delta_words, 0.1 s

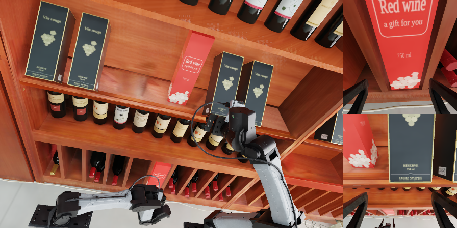R 342 523 565, 1 43 90, 100 -1 -1, 97. L 232 1205 581, 2 24 97, 100 6 -3, 93. Camera 1324, 19 68 71, 96 -27 0

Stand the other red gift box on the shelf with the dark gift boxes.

R right 0 open 1 L right 7 up 17 away 4 tipaway 1 ccw 1 tipright 2 open 5
